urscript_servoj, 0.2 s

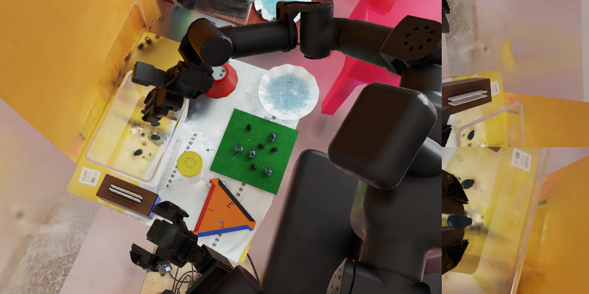R joints -52 -26 45 -80 -82 59 -39, 605 -95 142, 54 19 -82, 27 -96 -5, 16. L joints -3 18 9 -140 49 83 23, 480 222 241, 80 -13 -59, -16 -99 1, 82. Camera 252 300 1317, 10 -29 -95, -95 -32 0
servoj([-0.9050, -0.4462, 0.7912, -1.3933, -1.4381, 1.0226, -0.6876]) # right
rq_move(205) # right
servoj([-0.0588, 0.3154, 0.1576, -2.4509, 0.8564, 1.4503, 0.3972]) # left
rq_move(0) # left

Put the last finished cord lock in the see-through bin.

servoj([-0.9006, -0.4413, 0.8032, -1.3745, -1.4165, 1.0039, -0.6622]) # right
rq_move(220) # right
